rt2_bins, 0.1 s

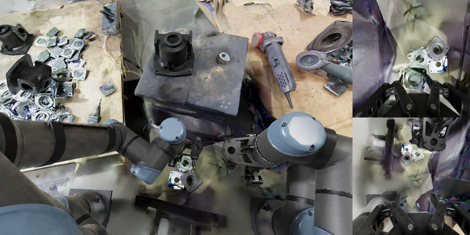R 179 -200 260, -1 0 -100, 100 0 -1, 88. L 241 25 80, 0 0 -100, -99 16 0, 68. Camera 72 -1 871, 40 4 -92, 4 -100 -2

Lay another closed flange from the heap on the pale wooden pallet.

0 128 128 128 128 128 128 0 130 149 140 128 128 147 128
